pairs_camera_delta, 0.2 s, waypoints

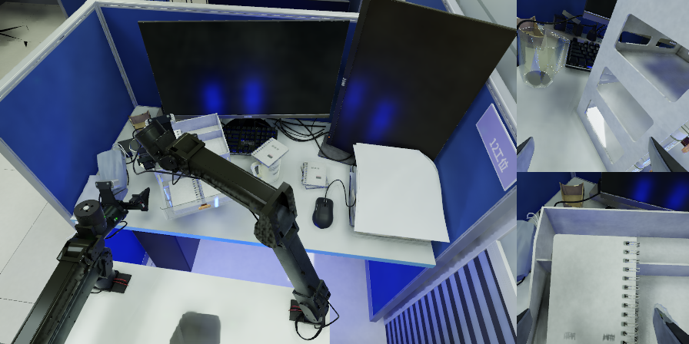R -250 -66 892, -26 -19 95, 94 -28 20, 88. L -383 60 978, 32 -59 74, 90 -5 -42, 89. Camera 929, 0 -62 -78

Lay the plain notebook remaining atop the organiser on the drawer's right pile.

R: position x=-6 y=-8 z=+10 rotation rx=+1.0 ry=+0.4 rz=+1.6 grip=+1 | L: rotation rx=-0.1 ry=+0.0 rz=+0.0
